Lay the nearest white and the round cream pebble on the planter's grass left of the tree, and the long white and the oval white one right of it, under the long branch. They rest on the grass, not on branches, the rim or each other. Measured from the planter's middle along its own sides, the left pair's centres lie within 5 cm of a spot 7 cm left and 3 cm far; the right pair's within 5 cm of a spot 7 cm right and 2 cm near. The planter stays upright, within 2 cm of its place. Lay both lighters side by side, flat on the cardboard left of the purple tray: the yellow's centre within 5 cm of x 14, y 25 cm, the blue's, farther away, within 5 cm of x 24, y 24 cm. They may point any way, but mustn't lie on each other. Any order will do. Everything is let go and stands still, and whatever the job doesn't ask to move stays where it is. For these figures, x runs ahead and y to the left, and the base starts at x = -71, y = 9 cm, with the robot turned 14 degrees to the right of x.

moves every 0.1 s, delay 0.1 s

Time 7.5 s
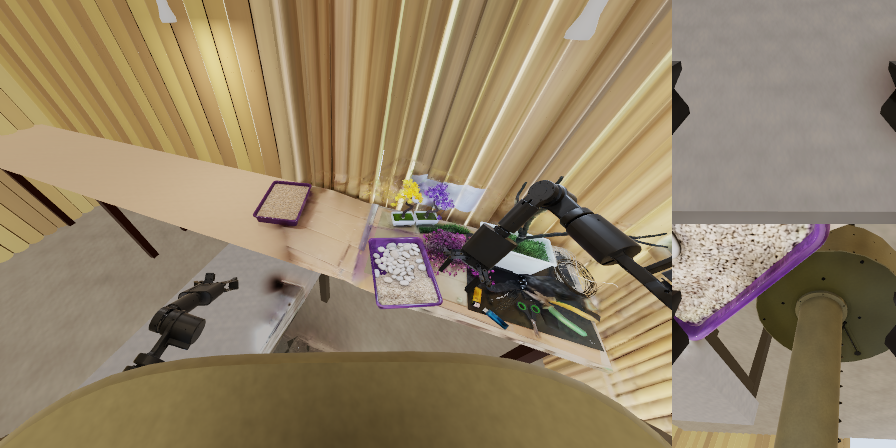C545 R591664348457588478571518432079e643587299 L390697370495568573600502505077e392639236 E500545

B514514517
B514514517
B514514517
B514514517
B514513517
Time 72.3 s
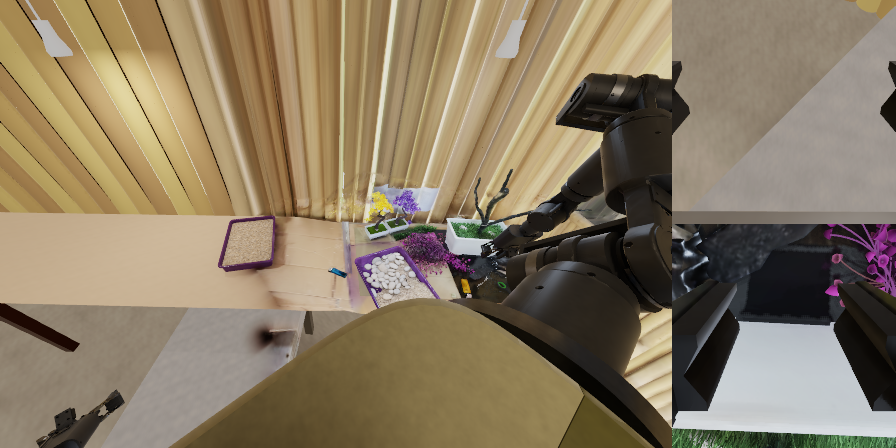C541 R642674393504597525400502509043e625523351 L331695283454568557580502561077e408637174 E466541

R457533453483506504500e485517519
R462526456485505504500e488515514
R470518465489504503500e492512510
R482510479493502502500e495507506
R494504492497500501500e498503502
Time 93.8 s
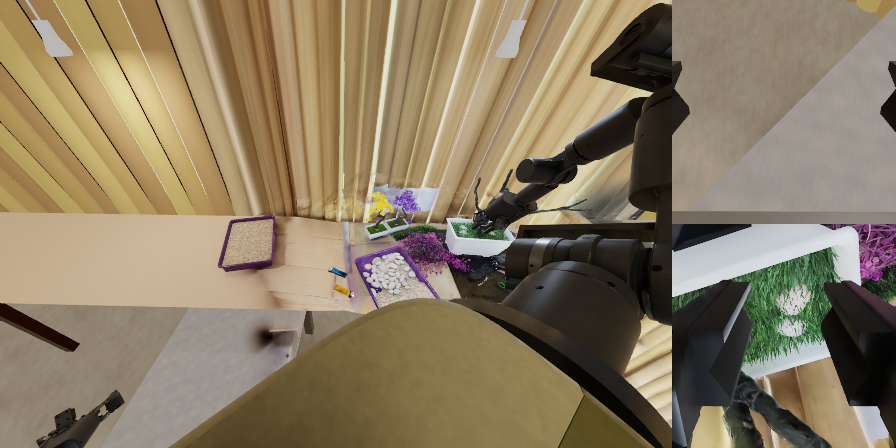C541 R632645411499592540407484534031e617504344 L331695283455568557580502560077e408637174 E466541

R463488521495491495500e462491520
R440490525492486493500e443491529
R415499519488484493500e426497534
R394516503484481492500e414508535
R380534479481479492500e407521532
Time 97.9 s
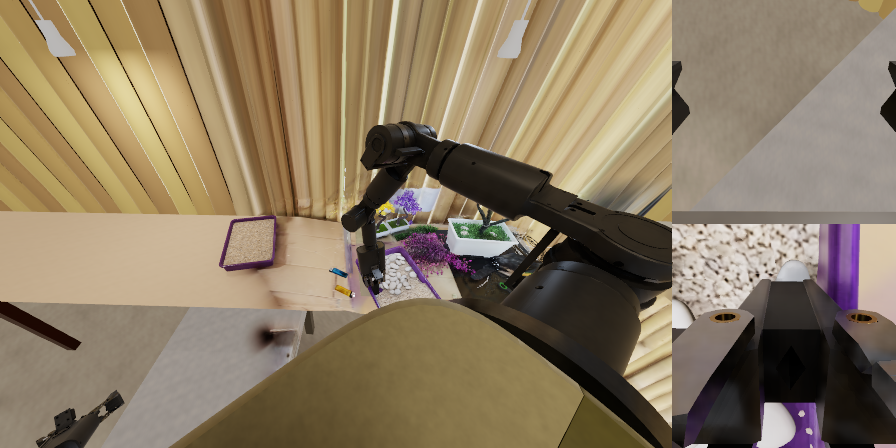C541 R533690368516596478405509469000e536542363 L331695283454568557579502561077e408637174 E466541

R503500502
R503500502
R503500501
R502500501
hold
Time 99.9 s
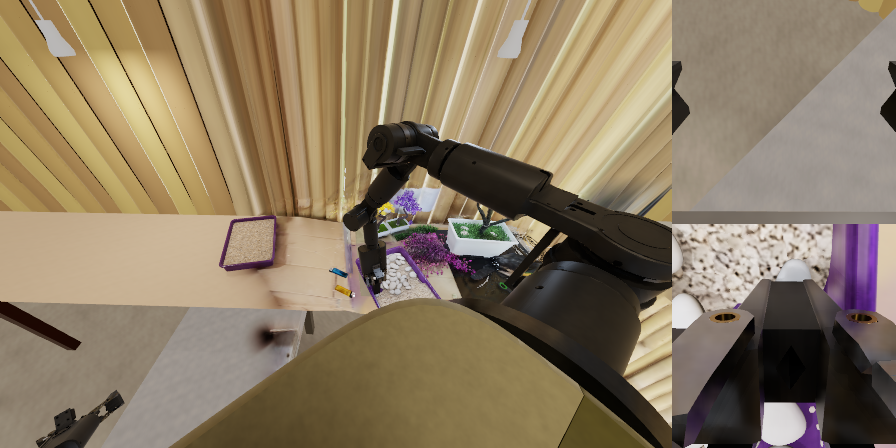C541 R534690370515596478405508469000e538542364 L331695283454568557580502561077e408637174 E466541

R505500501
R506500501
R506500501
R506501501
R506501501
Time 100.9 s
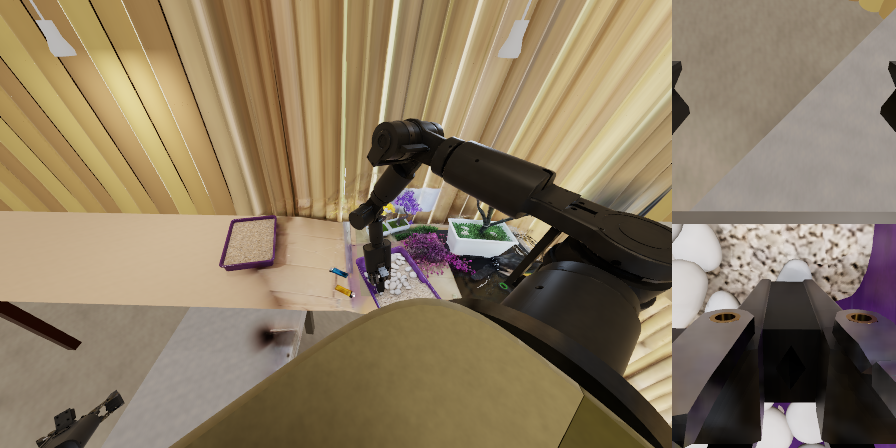C541 R539689371515596478405508469000e541541365 L331695283455568557580502561077e408637174 E466541

R499490500
R497492496498500503530
R493494496496500507530
R493496496497501505526
R494496497499501501508
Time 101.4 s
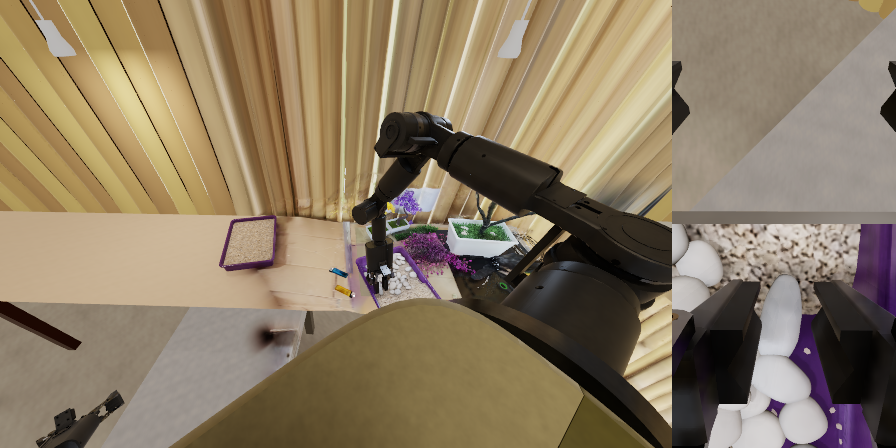C541 R538686369510596474405502469029e544539366 L331695283455568557580502561077e408637174 E466541

R496498498
hold
hold
hold
R501502500500501499496
R502503500501502498500
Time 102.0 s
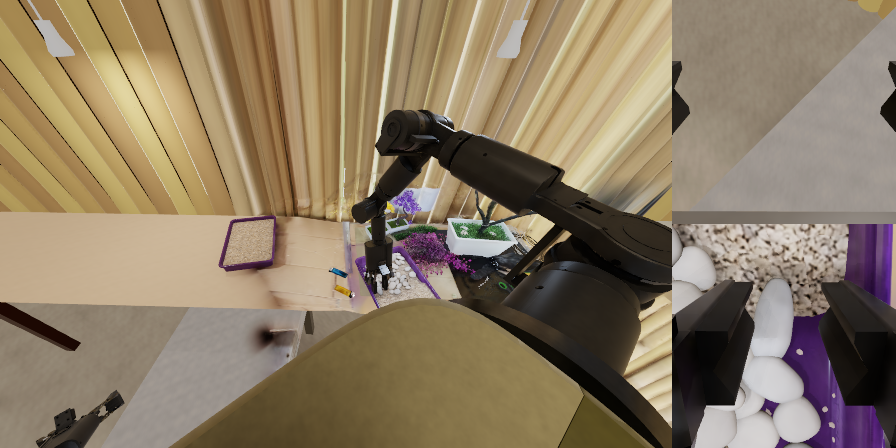C541 R537686369510596474405502469029e544539366 L331695283454568557580502561077e408637174 E466541

R503505500501502498500
R503506501501502498500
R502507500
R501507500500501499500
R500507500
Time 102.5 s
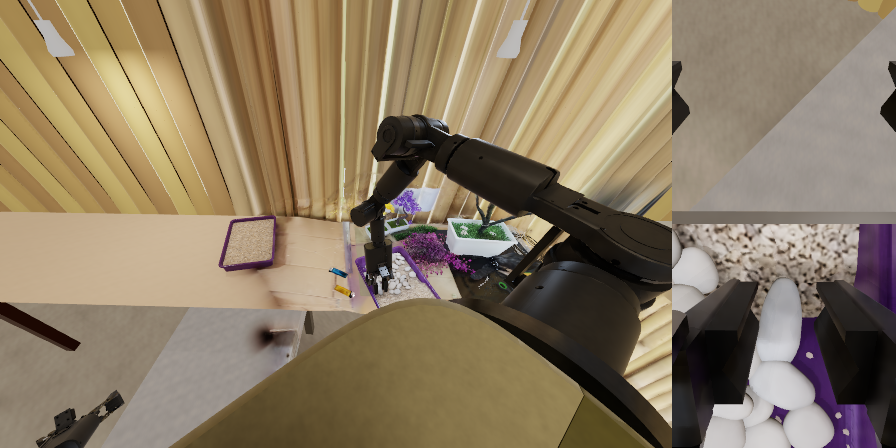C541 R538689369512596475404505472025e542541366 L331695283454568557580502561077e408637174 E466541

R500506500
R500505500
R500505500
R500502500500500500495
R500500500500500500495
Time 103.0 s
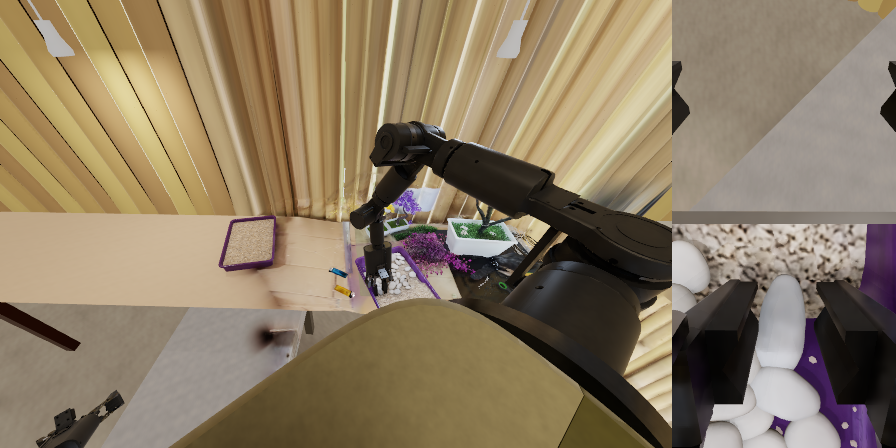C541 R538691369513596475404506473025e542543366 L331695283454568557580502561077e408637174 E466541

R500500500500500500492
R500500500500500500492
R499500500501500500492
R500500500500500500493
R500500501500499500495
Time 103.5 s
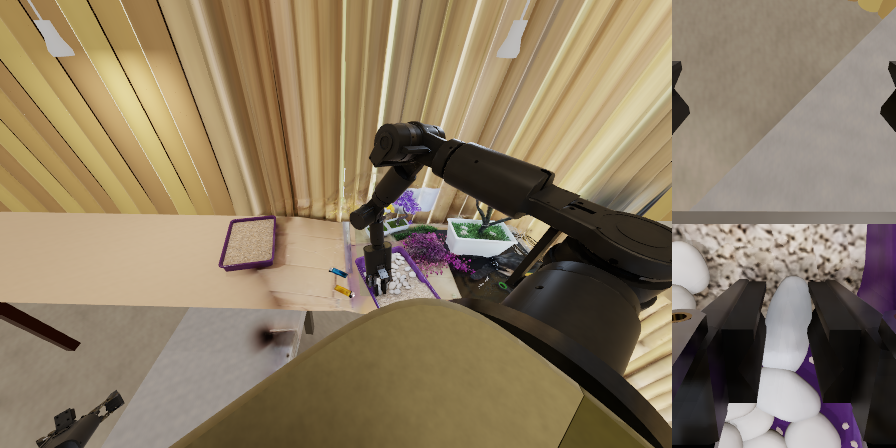C541 R538691369513596475404506473018e542543366 L331695283454568557580502561077e408637174 E466541

R500500500500499500495
R501496499500500500506
R501492497
R506471497501500500500
R510452499502499499500
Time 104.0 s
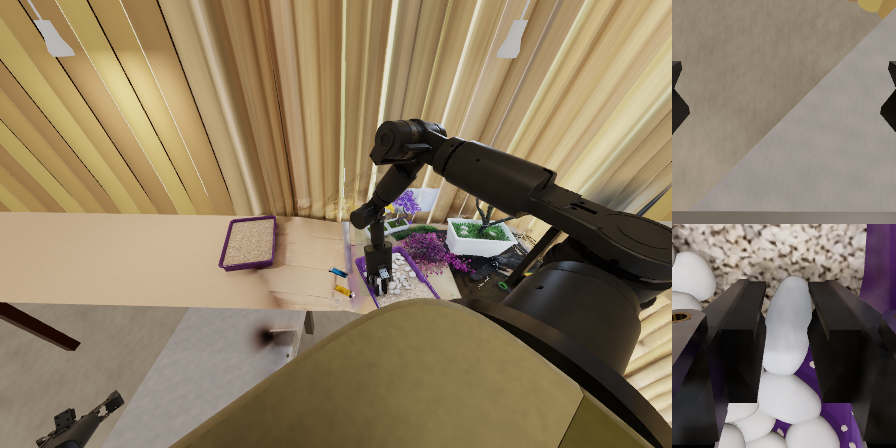C541 R539686368513596475404506472018e543536364 L331695283454568557579502561077e408637174 E466541

R516447501504499499500
R522450501505499499500
R529453500506499499500
R534455499506499499500
R538459499505499499500
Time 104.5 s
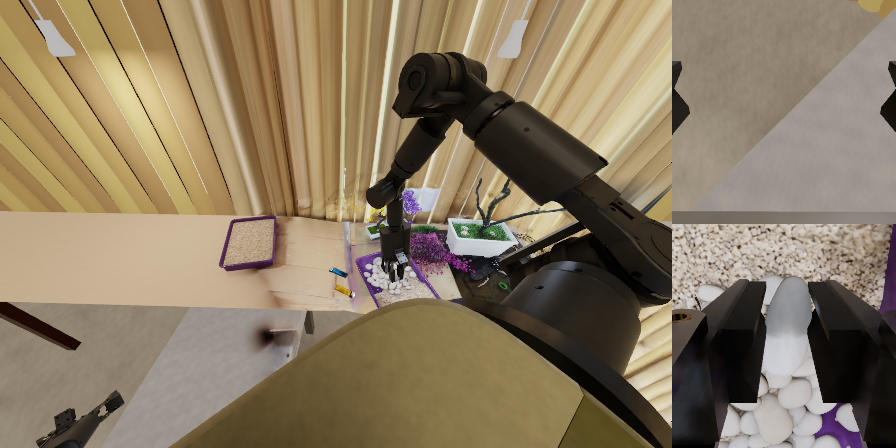C541 R553660367516597484405511472018e549511356 L331695283454568557580502561077e408637174 E466541

R540462499505499499500
R543465498505499499500
R544467497505499499500
R525481499503499499500
R506495501
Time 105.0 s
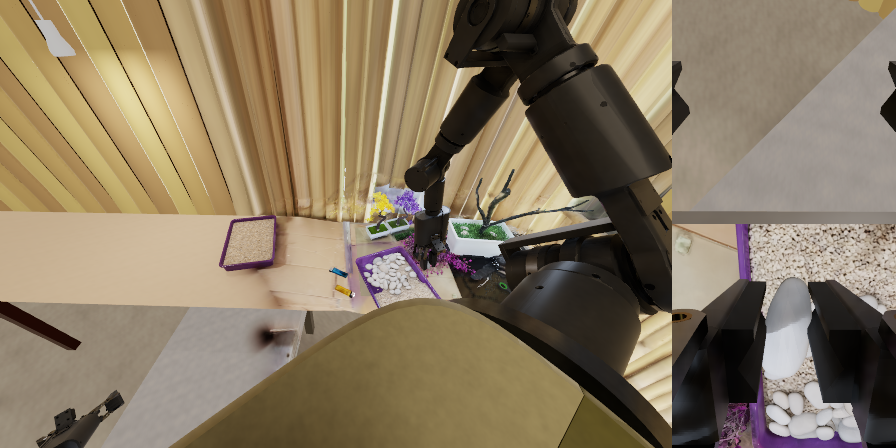C541 R573644366518598492405515472018e559495347 L331695283455568557580502560077e408637174 E466541

hold
hold
hold
R504502508502502502500e505501502
R515507528507507505500e520504510
R537513552513514508500e539510518
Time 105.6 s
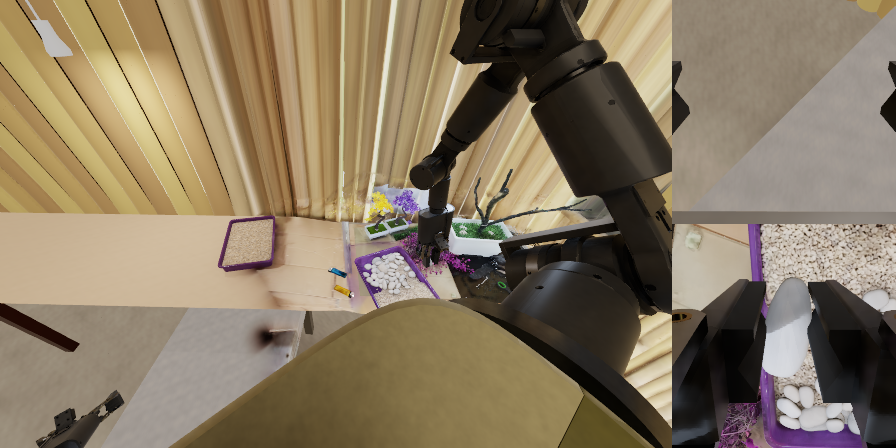C541 R574645372514599496404513475018e566495348 L331695283454568557579502561077e408637174 E466541

R568516568518518508500e555516522
R603515569522521504500e565522520
R634511554522521498500e568525514
R649505531520519493500e566527507
R645499507517515490500e558525501
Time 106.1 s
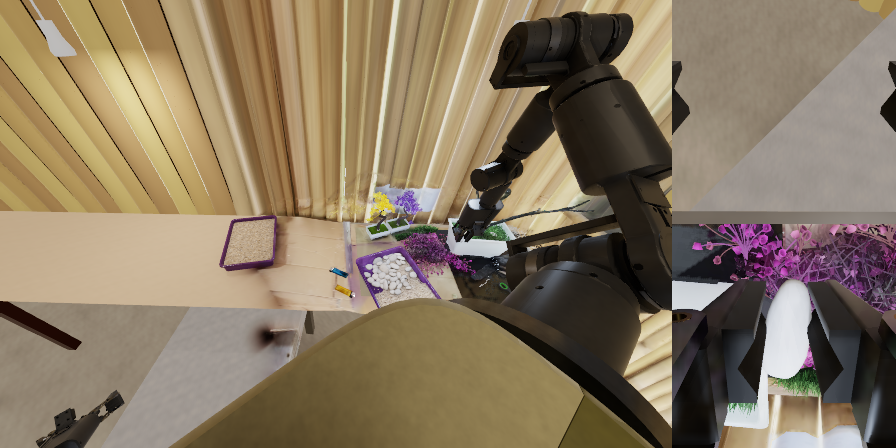C541 R630651404515594529402511513018e593504356 L331695283455568557580502561077e408637174 E466541

R620495491512511490500e547520496
R574496488507508493500e528513496
R528499494502502497500e510505499
R505500499
hold
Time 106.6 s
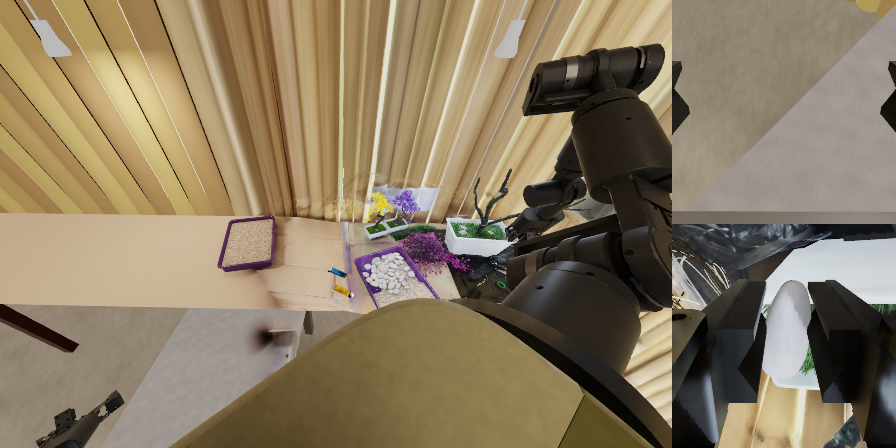C541 R664650402527588538405518526018e608511356 L331695283454568557579502561077e408637174 E466541

hold
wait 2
R501502506
R502505511
R502506512
R502505508
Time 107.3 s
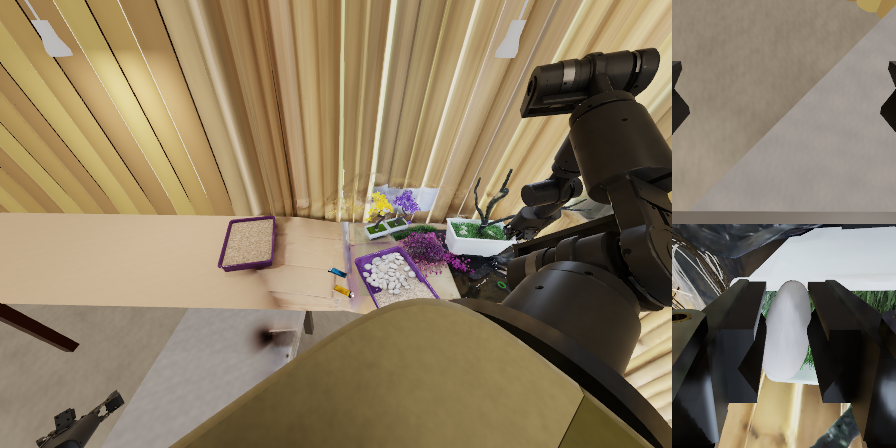C541 R664651406528588538405519525018e608513357 L331695283454568557580502561077e408637174 E466541

R501505509
R502507511
R502507512
R502506510
R502507509
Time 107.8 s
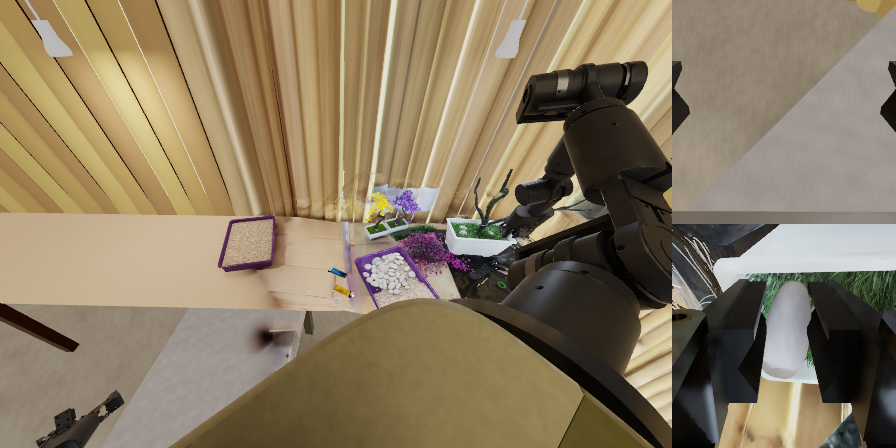C541 R665654411527588538405519525018e610517359 L331695283454568557580502561077e408637174 E466541

R503509509
R503509509
R502507506
R503508505
R504511506
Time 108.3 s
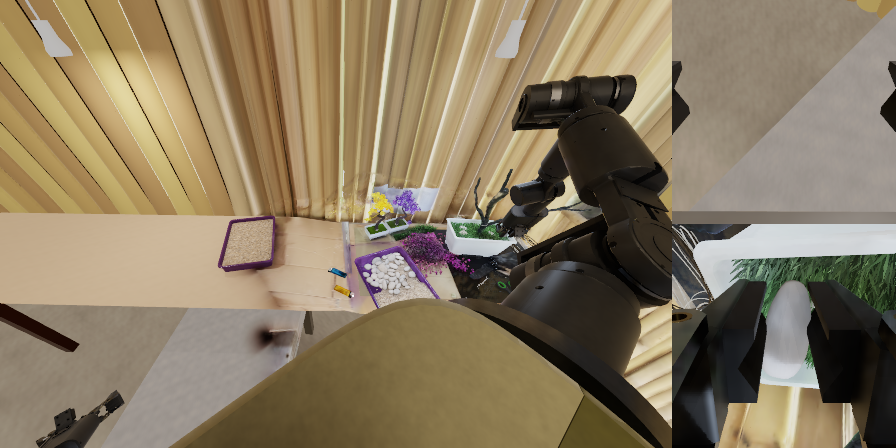C541 R666658416527588538405518525018e611522360 L331695283454568557580502561077e408637174 E466541

R504513506
R504513505
R505513504
R504509503
R502505501
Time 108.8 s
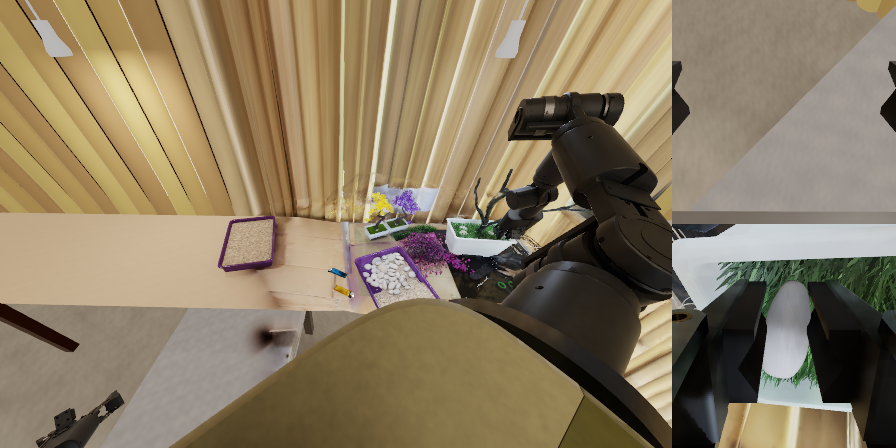C541 R668664419528588538405518526018e613528362 L331695283454568557580502561077e408637174 E466541

R501504501
R501504501
R501504501
R501502501500500500514
R500500500500500500512
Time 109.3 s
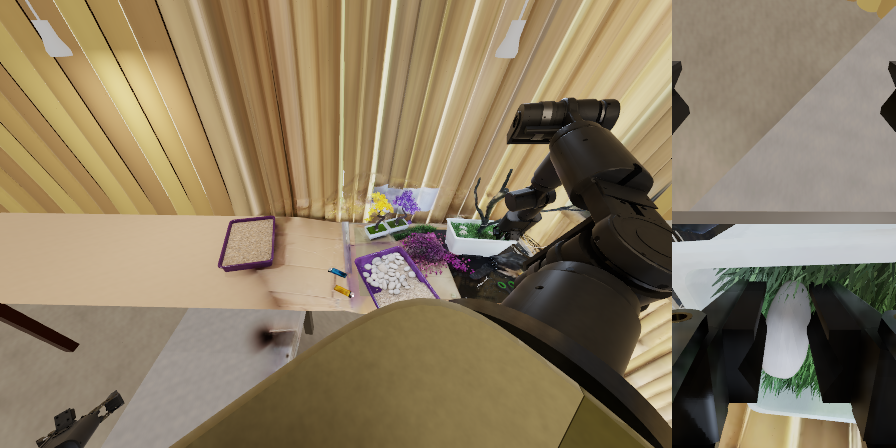C541 R669666419528588538405518526019e614530362 L331695283454568557580502561077e408637174 E466541

R500500500500500500510
hold
hold
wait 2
R498496498
R497492496
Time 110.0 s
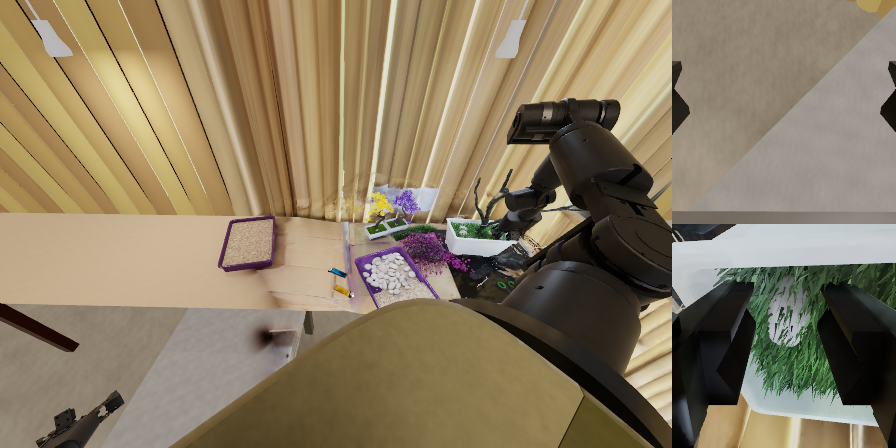C541 R669665419528588538405519526028e613528361 L331695283454568557580502561077e408637174 E466541

R492478490
R489466484
R487462478501500500517
R488464472501500500517
R491472475500500500513
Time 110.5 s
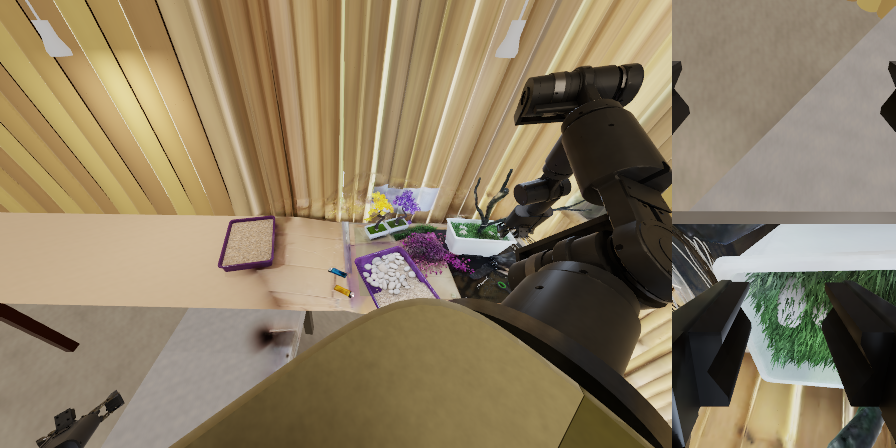C541 R664651408528588538405519526042e609515358 L331695283454568557580502561077e408637174 E466541

R493480480
R496490490
R499497498
hold
hold
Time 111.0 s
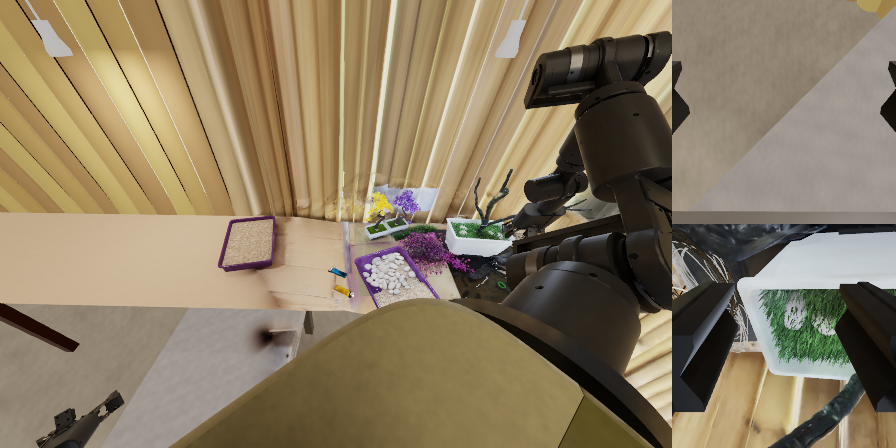C541 R663646402528589537405519525044e606508355 L331695283454568557580502561077e408637174 E466541

hold
hold
hold
hold
hold
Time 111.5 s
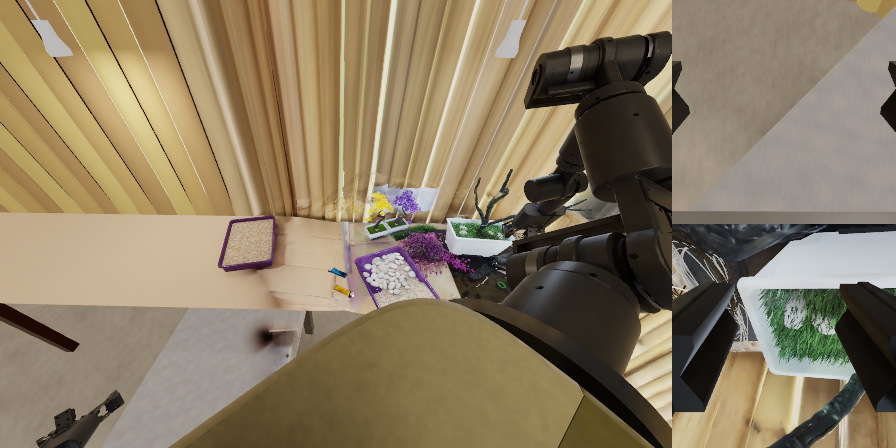C541 R663646402528589537405519525044e606508355 L331695283454568557580502561077e408637174 E466541

hold
hold
hold
hold
hold
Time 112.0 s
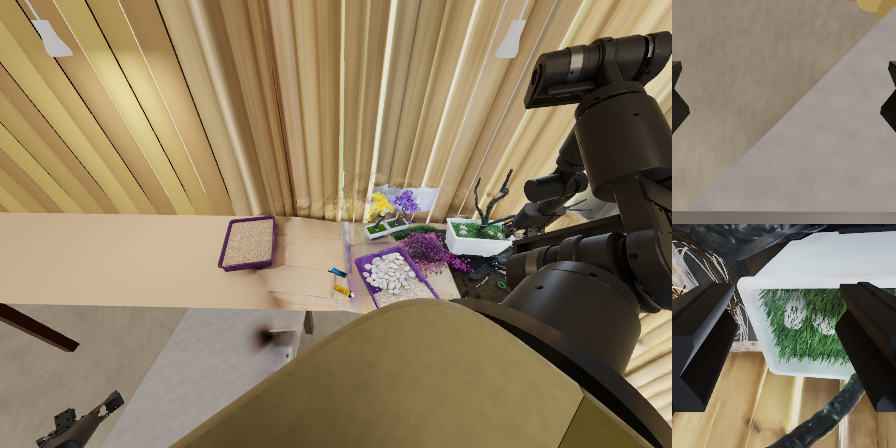C541 R663646402528589537405519525044e606508355 L331695283454568557580502561077e408637174 E466541

done
